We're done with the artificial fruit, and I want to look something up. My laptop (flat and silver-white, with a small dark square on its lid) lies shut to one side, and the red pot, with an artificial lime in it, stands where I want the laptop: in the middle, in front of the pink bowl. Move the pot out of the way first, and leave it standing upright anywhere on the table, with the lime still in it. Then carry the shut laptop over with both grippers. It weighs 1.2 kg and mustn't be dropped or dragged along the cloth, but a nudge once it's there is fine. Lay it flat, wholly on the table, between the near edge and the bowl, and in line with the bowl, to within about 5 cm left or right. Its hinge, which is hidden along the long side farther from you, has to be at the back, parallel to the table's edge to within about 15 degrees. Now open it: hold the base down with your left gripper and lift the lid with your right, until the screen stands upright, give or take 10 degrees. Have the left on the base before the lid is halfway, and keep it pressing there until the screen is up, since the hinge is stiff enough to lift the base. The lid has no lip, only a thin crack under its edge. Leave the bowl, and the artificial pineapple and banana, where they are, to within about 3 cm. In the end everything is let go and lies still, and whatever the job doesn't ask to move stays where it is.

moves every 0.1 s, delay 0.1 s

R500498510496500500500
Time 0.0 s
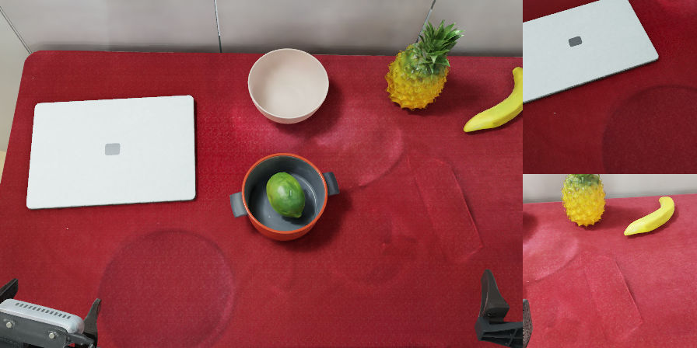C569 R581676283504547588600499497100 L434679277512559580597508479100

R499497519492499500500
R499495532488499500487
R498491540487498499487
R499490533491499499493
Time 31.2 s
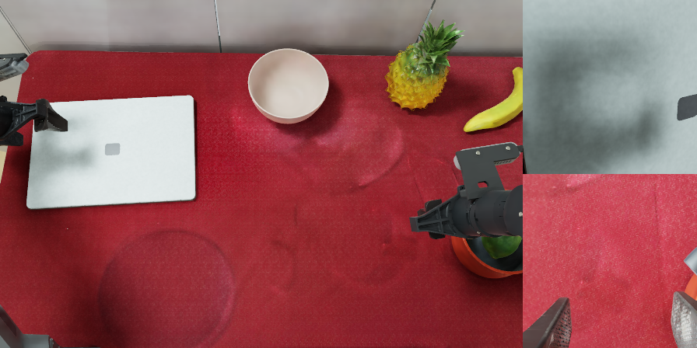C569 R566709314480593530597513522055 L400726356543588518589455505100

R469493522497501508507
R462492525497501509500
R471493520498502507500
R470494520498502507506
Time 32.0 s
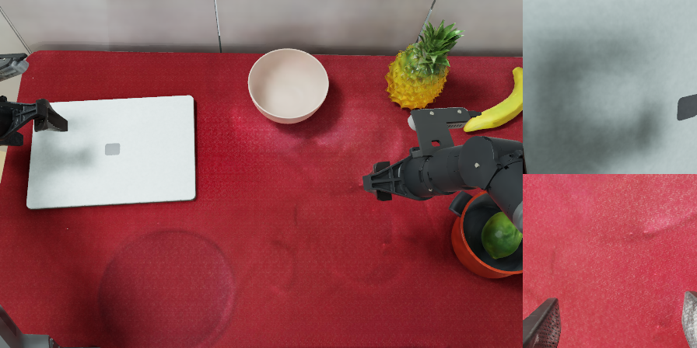C569 R545704326466591525594529520067 L400726356543588518589455505100

R465497518497501507506
R458496521496501508500
R467496517497501507500
R467497515496501507506
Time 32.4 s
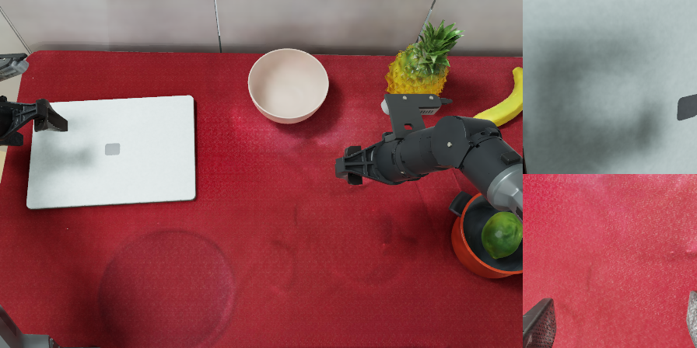C569 R534704331461589522591536519072 L400726356543588518589455505100

R464499515496501507506
R457499517496501507500
R467499514496501506500
R466499513496501506506
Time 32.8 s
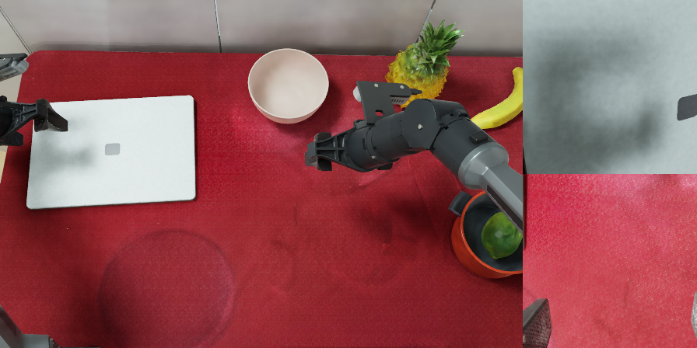C569 R523704335455588519589542518078 L400726356543588518589455505100

R463500513496500507506
R456501515495500507500
R466501512496500506500
R465502511496501506506
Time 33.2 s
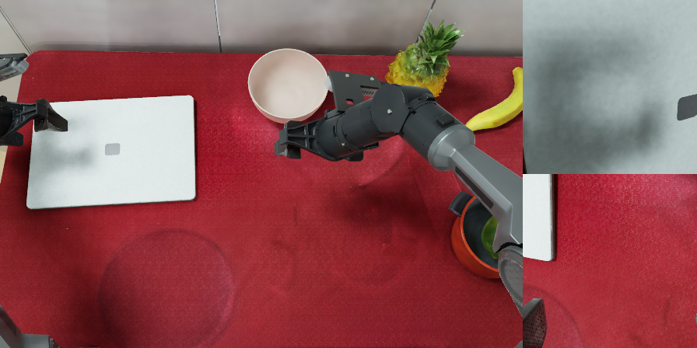C569 R512704339451586515587547516083 L400726356543588518589455505100

R462503511496501507506
R456504512495500507500
R466503509496500506500
R466505509496500506511
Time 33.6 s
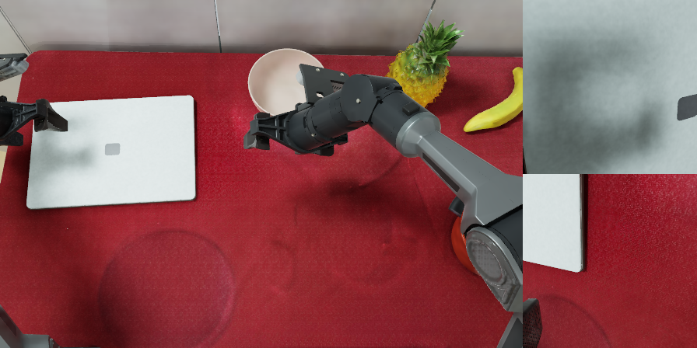C569 R500706342446583511584553514089 L400726356543588518589455505100

R463506509495500507511
R456508510495500507506
R466506507496500506500
R466508507496499506500
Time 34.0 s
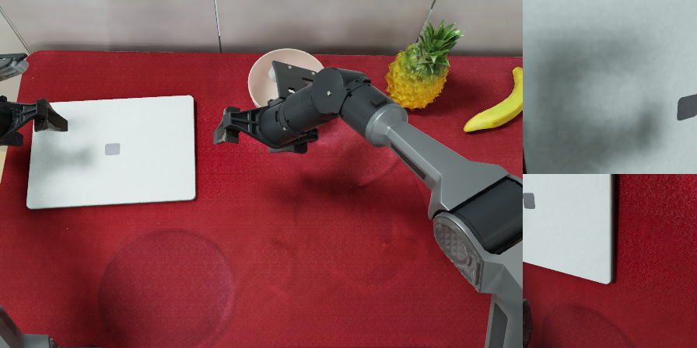C569 R490708344442581508581557512099 L400726356543588518589455505100

R463510508495499507500
R458512510495499508500
R468509506496500506500
R471511506496499506500
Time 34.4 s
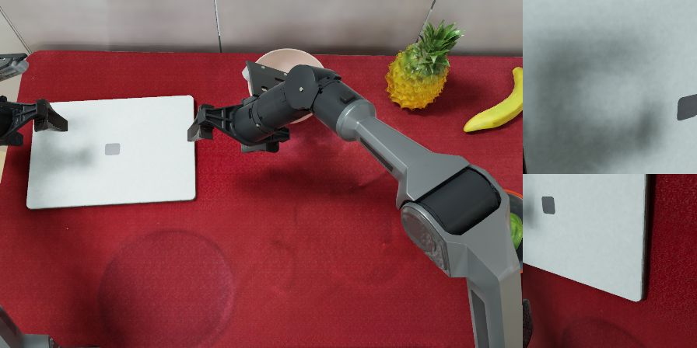C569 R478713346437577503577563510099 L400726356543588518589455505100

R472512507496499506500
R472512507497499506500
R475512505497499505500
R483507503498500504500
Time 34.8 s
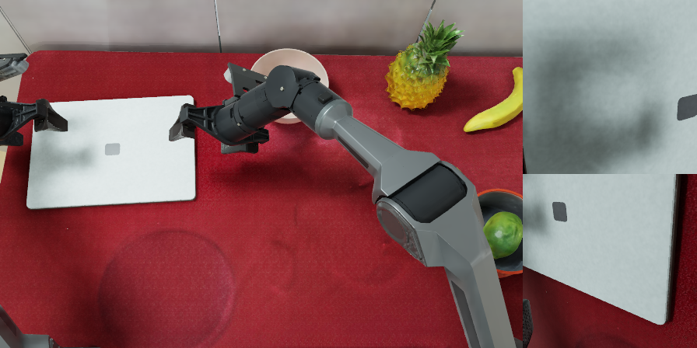C569 R470717348434575500574566508099 L400726356543588518589455505100

R486505504498500503500
R488505504498500503500
R489505504498500503500
R490505503498500503500
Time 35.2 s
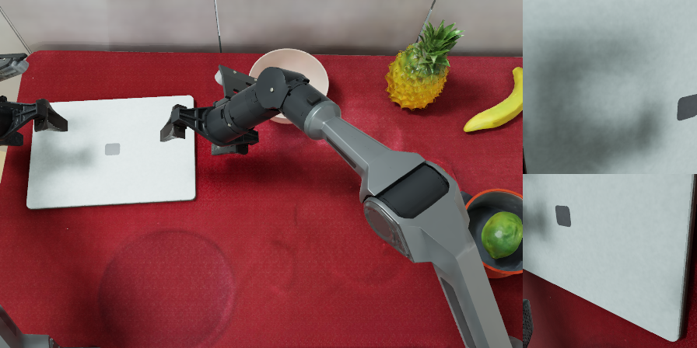C569 R466721349432573499573568508099 L400726356543588518589455505100

R490505503499500503500
R490504503499500503500
R490504503499500503500
R491502503499500503500
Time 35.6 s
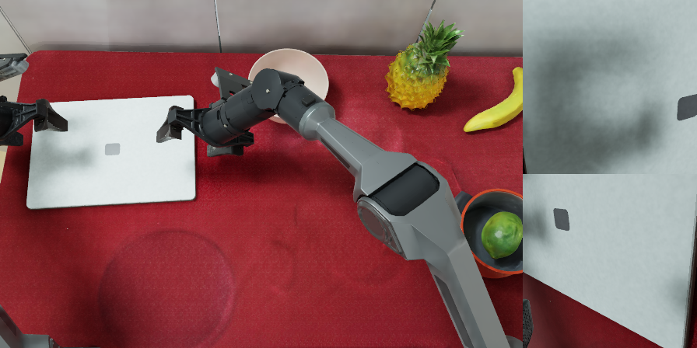C569 R464723350431572498572569507099 L400726356543588518589455505100

R494500502
R496499501
R496498501
R496498501
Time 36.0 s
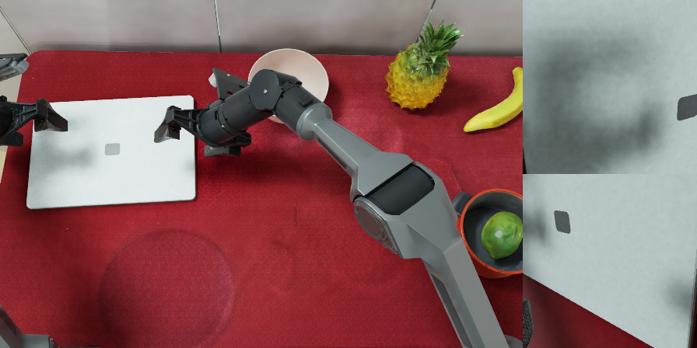C569 R463724350430572497571570506099 L400726356543588518589455505100

R497498501
R497498500
hold
hold
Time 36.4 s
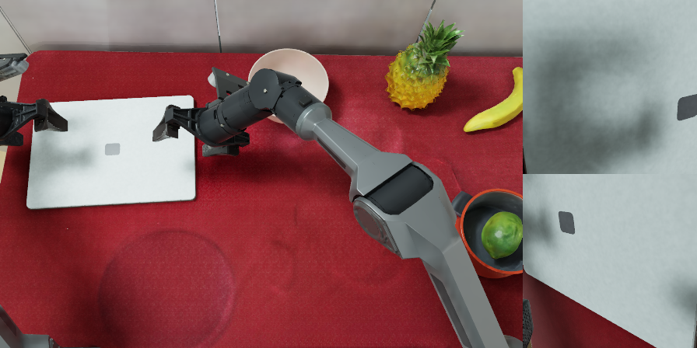C569 R462724350429571497570571506099 L400726356543588518589455505100

hold
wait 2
R497510501 L497507502501499498500
R494518501 L494513504503497496500
R494519501 L494514504503497496500
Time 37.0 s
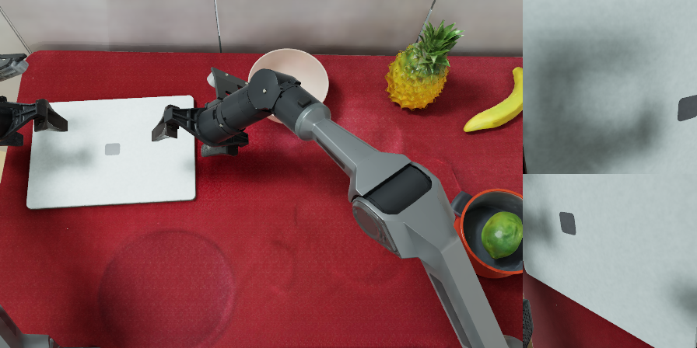C569 R461725350429570497570571506099 L400727356544588519589454505100

R496518500 L496515503503498498500
R497514502 L500515502
R498511504 L502515501
R499512505 L502514500
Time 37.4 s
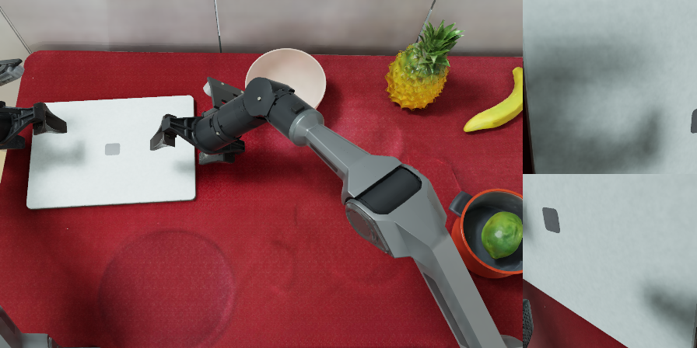C569 R460730349429570495570571506099 L399731357546586522587451506100

R500510504 L503511500
R501510504 L503510500
R501510504 L503510500
R502512504 L504511500
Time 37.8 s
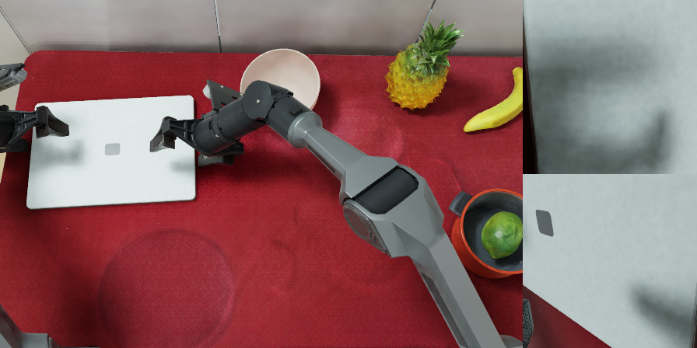C569 R459732349429570495570571506099 L399734357546586522587451506100

R502514503 L504511499
R503514503 L503509499
R504514503 L503509498
R504514502 L503509498
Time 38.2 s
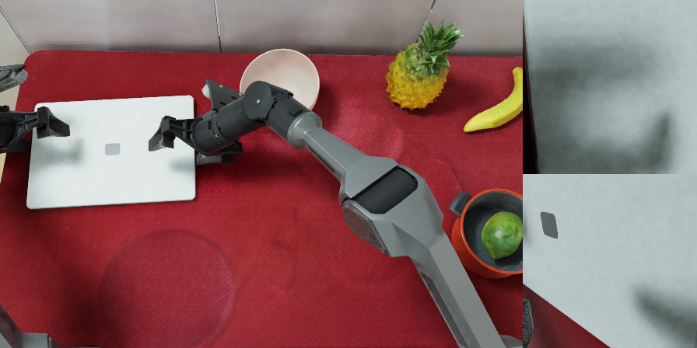C569 R458732349428569496569572506099 L399735357546586523587451506100

R504514502 L503509498
R504513502 L503509498
R504512501 L503509498
R504512501 L503508497
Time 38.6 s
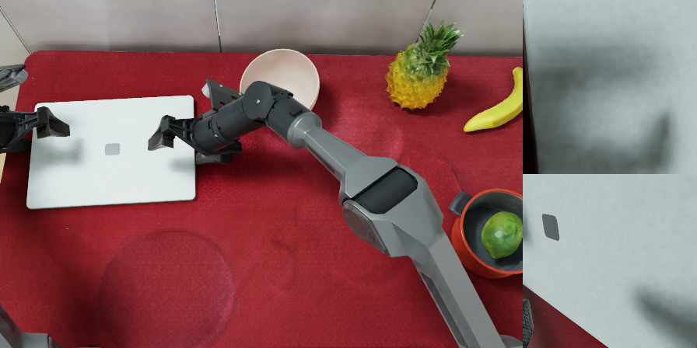C569 R458732350428569496569572506099 L399735357546586523587451506100

R504511500 L503508498
R503510500 L503508498
R503510500 L503508498
R504511499 L503508497
R503510499 L503508497
R503511499 L503508498
R504511499 L503508498
R504510499 L503508498
R504510499 L503508498
R504511499 L503508498
R501508499 L504505498
R499506499 L506503498
R498506500 L508503498
R496506499 L510503498
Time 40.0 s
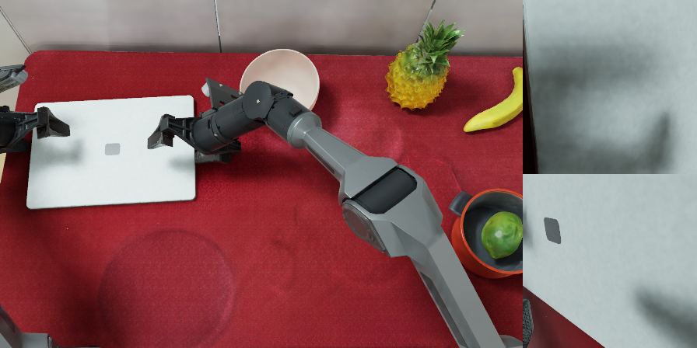C569 R458732351427568497568573506099 L399735357546586524587451506100

R495506497 L512503498
R493506497 L513503499
R491505496 L514502499
R489504496 L515502498
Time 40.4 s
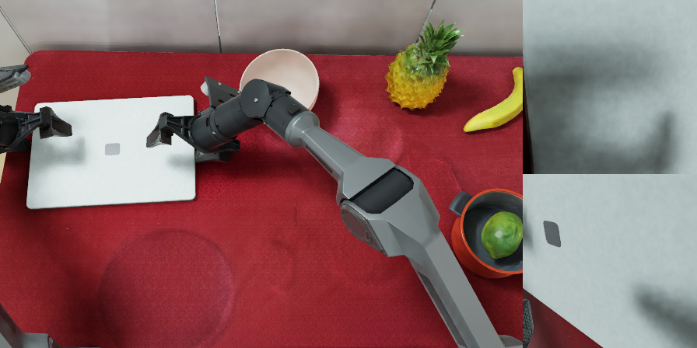C569 R458732351428569497569572505099 L399735358545586524588453506100

R487502496 L516500498
R486501496 L516499497
R486501496 L513499497
R486497496 L512497497
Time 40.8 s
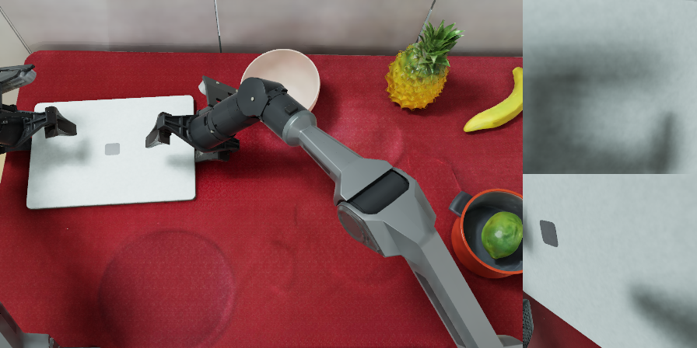C569 R457732351430571495571571505099 L401735358544586525588454505100

R486494496 L513494497497500498500
R486494496 L513494497497500498500
R486494496 L513495497498501498500
R486494496 L513495496498502498500
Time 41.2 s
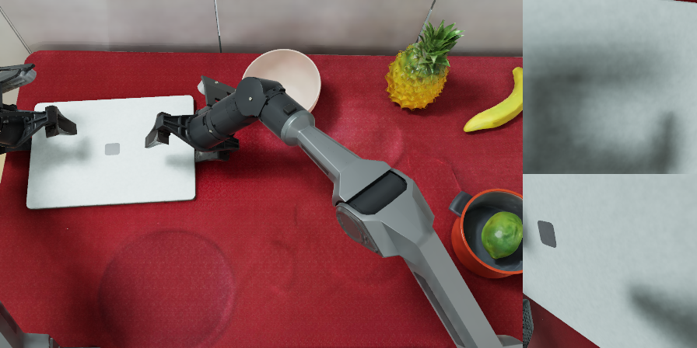C569 R457732351430572495572570505099 L401735358543587525588454507100

R486494496 L513494496498502498500
R486495496 L513494496498502497500
R486495496 L513494496498502497500
R486494496 L513495496498502497500
R486494496 L512495496498502497500
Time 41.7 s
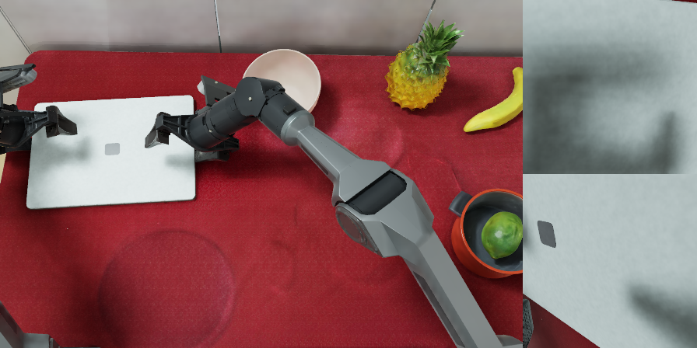C569 R457732351431572495572570505099 L401735358543587525589455507100

R486494496 L511495496498502497500
R486494496 L511495497498502497500
R486494496 L510495497499502497500
R486494496 L510495498499502497500
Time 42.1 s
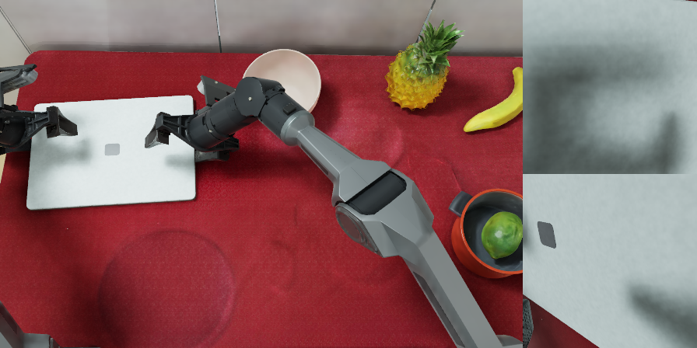C569 R457732351431572495572570505099 L401735358542588524589455508100

R486494496 L510495498499502497500
R486494496 L510495498499502497500
R486494496 L511495499499502497500
R486494496 L510495499499502497500
R486494496 L510495499499502496500
R486494496 L510495499500502496500
R486494496 L510495499500502497500
R487491496 L510492499499502497500
R488488496 L509490499499502496500
R487486496 L510488499500502496500
R486484496 L510485500500502496500
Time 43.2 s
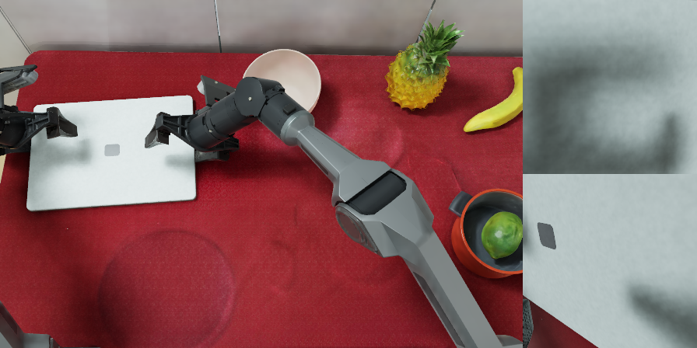C569 R457732351431572495572570505099 L401735357542588523589456508100

R486481496 L510483501500502497500
R487479496 L510480501501502497500
R488475496501501503500 L510478503501502497500
R489472496501500503500 L510477504502502497500
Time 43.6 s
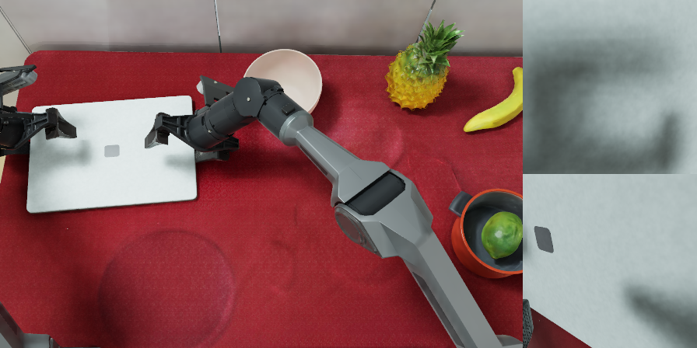C569 R457732351432573496573569506099 L401734356542588522589456509100

R489469496501500503500 L510477505502501496500
R489465495501500504500 L508477506503502497500
R489462495501500504500 L507476507503502497500
R489459495501500505500 L505476508504502498500
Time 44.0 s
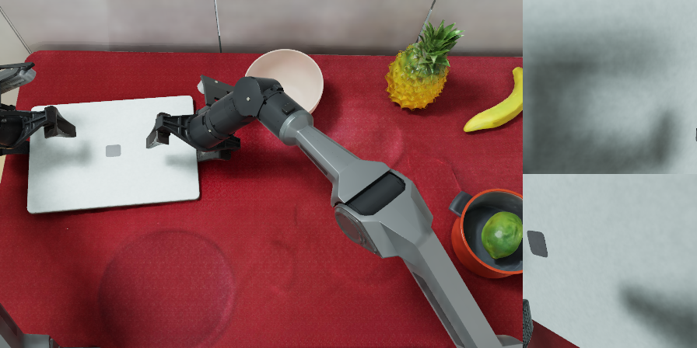C569 R458733351433574496574567506100 L402731355543588520588454510100

R488457495501500505500 L505476508504502498500
R487455495501500506500 L504477509504501499500
R486455496501500506500 L502480510505501499500
R486455496501500507500 L501482510505501500500
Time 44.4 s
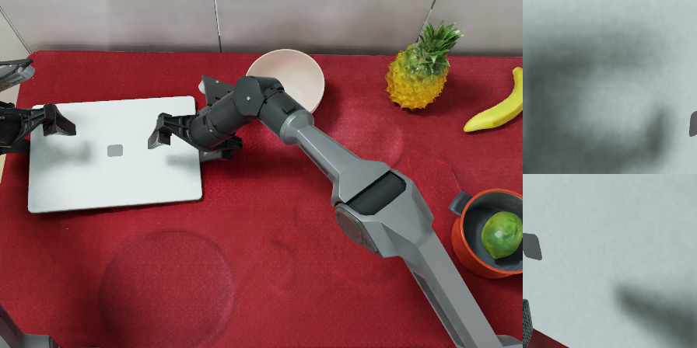C569 R459733351434575495575566506100 L403729355545587519588453510100

R485455496502501507500 L501484511505501500500
R484455497502501508500 L500484512506501500500
R484455497502501508500 L499484512506501500500
R484455497502500508500 L499484512506501501500
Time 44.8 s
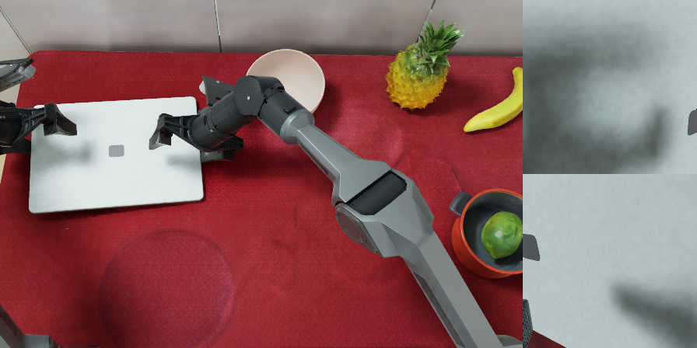C569 R459733351435576495575565505100 L404728355545587518587452510100

R485457497502500507500 L499486510505501501500
R485460498503500507500 L499490508504500501500
R487466500504500506500 L498496504
R489475502504500505500
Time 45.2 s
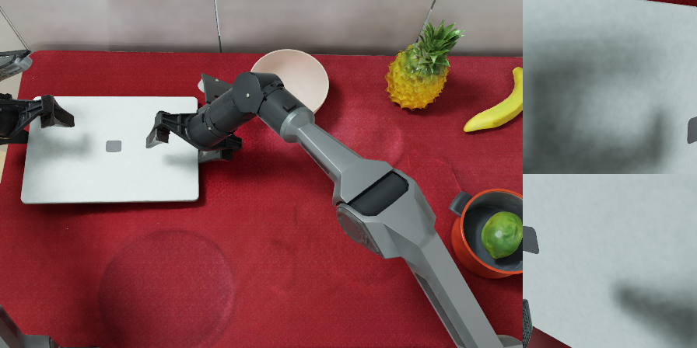C569 R459729350434575494575566503100 L403724357544587522588453507100

R489480502504499505500 L501502500
R490485501504499504500 L502502500
R492489500503500503500 L504502499
R493492500502500503500 L505503498
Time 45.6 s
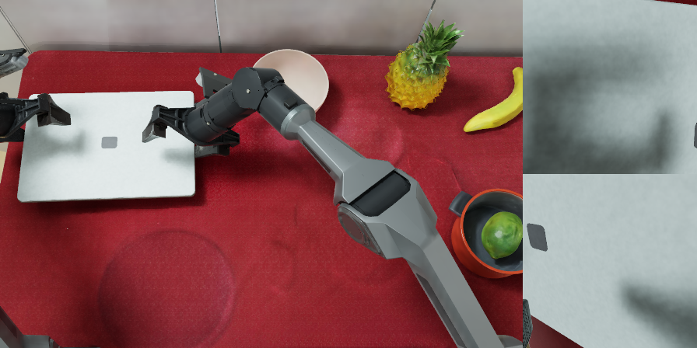C569 R458725350433574495574568504100 L402724358543587523588454507100

R493493499502499502500 L505503498
R493494499502499502500 L506502498
R493494499502500502500 L506502498
R494496499502500502500 L506503498
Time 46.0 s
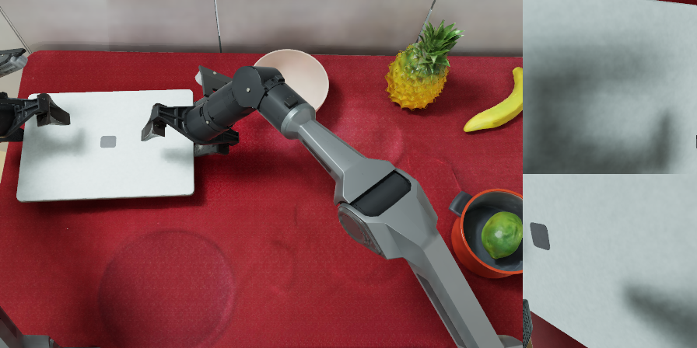C569 R457724350432573495573568504100 L402724358543587524589454507100

R494496499 L506503498
R494496500502499502500 L506503498
R494497500502499502500 L506502498
R494496500502499502500 L506502498
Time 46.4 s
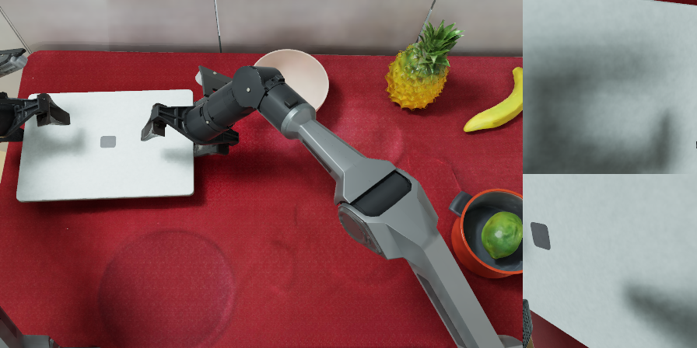C569 R457724350432573495573568504100 L402724358543587524589454507100

R494497500 L507502498
R494497500 L507503498
R494498500 L507503498
R494499500 L507502498
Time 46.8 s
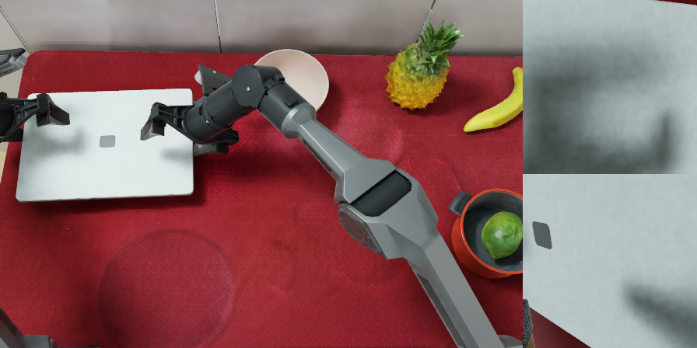C569 R457723350432573495573568504100 L402724358543587524589454508100

R494499499 L507502498
R494499499 L507503498
R494499500 L507502498
R494499499 L507502498
R494499499 L507502498
R494500499 L508503497498501498500
R495500500 L508503497498501498500
R495499499 L507502498
R495498496 L508502494
R496497492502500502500 L509502490
R500498484 L512503482498501498500
R502499479 L514503476
